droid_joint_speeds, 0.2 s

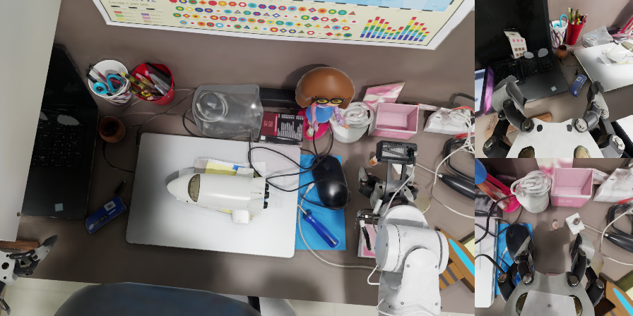R joints -94 -66 100 -121 -66 5 66, 429 -345 79, 70 -1 -71, -1 -100 1, 81. L joints 146 -83 -123 -131 66 -33 4, 255 351 150, 94 -23 -26, -25 -97 -2, 120. Camera 203 -59 1029, 23 2 -97, 9 -100 0

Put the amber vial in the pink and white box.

[0.13, 0.02, -0.06, 0.12, 0.00, 0.00, 0.03, 0.40, 0.00, 0.00, 0.00, 0.00, 0.00, 0.00, 0.00, 0.00]
